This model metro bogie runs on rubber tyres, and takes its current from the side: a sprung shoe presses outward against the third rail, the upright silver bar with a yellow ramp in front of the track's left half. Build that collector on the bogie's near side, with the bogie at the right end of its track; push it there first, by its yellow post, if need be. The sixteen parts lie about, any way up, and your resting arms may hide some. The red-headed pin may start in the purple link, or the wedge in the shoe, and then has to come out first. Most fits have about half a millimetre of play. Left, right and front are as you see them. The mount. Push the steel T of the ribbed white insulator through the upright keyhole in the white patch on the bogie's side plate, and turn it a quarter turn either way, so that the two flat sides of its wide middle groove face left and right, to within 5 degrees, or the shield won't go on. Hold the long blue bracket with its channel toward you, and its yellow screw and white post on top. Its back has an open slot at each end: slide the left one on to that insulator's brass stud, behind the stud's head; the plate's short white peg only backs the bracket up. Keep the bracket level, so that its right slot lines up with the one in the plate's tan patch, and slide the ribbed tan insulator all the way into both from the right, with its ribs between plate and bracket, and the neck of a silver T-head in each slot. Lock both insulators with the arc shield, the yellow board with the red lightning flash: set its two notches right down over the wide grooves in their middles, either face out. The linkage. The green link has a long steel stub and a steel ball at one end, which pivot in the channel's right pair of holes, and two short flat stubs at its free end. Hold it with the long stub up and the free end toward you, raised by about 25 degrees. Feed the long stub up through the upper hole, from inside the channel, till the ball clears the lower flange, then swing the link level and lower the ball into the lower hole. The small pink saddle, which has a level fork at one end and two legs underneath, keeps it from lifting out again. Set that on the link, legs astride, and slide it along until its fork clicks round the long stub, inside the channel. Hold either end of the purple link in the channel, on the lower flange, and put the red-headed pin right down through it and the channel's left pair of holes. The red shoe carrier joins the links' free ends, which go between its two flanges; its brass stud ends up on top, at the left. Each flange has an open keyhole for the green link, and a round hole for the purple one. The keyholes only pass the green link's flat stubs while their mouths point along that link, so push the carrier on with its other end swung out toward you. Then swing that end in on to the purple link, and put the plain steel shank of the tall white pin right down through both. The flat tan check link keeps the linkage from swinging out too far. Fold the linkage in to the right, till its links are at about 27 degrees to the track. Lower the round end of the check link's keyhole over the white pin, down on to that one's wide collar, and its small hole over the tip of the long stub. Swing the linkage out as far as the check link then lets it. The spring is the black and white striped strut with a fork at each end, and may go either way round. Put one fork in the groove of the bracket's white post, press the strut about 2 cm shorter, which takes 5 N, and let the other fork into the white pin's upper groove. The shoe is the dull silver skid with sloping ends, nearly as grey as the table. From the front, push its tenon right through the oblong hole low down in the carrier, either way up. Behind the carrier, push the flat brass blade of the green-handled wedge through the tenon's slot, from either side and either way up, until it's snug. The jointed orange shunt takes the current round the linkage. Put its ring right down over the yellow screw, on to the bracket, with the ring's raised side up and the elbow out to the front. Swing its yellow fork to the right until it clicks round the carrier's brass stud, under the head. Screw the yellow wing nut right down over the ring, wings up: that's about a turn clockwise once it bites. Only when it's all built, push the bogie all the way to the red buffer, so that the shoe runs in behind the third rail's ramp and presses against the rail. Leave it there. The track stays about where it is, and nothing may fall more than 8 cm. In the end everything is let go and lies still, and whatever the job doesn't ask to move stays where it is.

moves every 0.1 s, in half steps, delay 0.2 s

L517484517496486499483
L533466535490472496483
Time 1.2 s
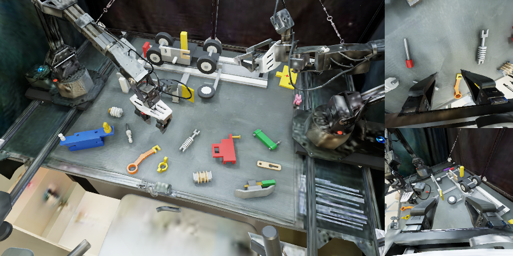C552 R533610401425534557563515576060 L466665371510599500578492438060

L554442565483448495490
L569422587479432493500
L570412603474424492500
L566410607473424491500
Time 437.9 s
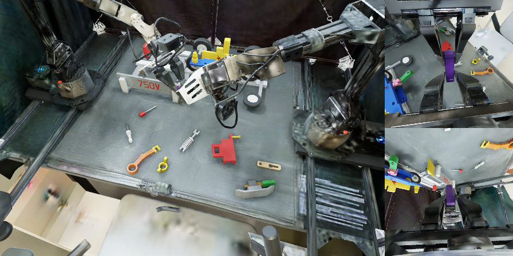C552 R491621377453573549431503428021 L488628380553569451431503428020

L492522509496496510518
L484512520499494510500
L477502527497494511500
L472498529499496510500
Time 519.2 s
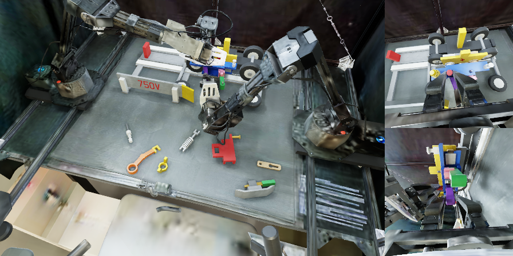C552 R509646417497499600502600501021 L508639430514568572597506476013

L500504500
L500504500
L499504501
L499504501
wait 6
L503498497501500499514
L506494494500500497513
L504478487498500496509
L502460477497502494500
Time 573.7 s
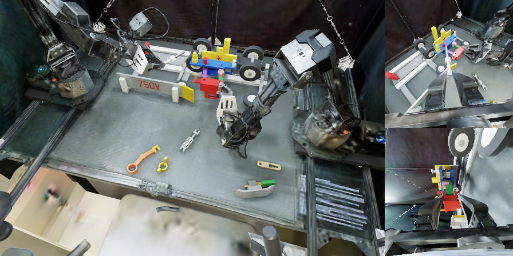C552 R522649405496500600503600500038 L472620401567561542556496417010

L494536506458462524491
L499536504454460522491
L500534497452460521491
L504528490452462518491
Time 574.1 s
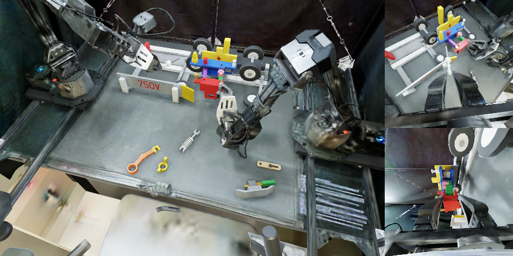C552 R522649405496500600503600500038 L470627402547580537574487435010

L508520483451462517491
L514514480449462515491
L518508476449462513491
L526500472446460510491
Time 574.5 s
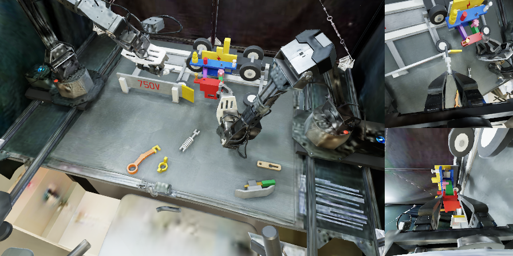C552 R522649405496500600503600500038 L470632400530593521589481458010

L532492470446462507491
L539484471446462507491
L543476472445462506491
L549466475445462503491
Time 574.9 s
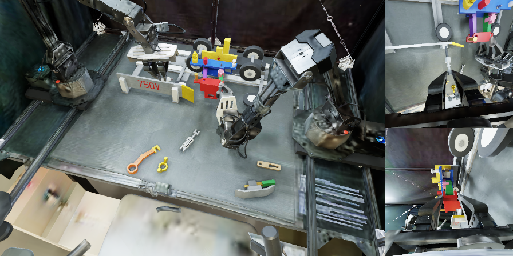C552 R522649405496500600503600500038 L475633395521598497597479487010

L556460479443462501491
L563452483443464499491
L569442488445462497491
L573432495445462494491
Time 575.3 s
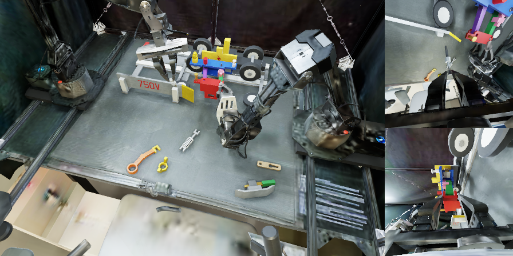C552 R522649405496500600503600500038 L483628392521593471597482515010

L576426501443464493491
L580420515443466490491
L578416525445466489491
L571438556459474488491
